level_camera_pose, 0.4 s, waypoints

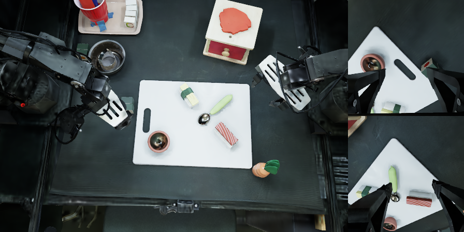R 246 722 275, -14 98 15, 65 20 -73, 61. L -155 719 208, 13 98 -13, -66 18 73, 61. Camera 845, -1 96 28, 100 1 0
R562680319486598515565520427061 L461680302513598487434518573061

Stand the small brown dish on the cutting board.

R562681319487598515566519428062 L459680302512599488433517572062
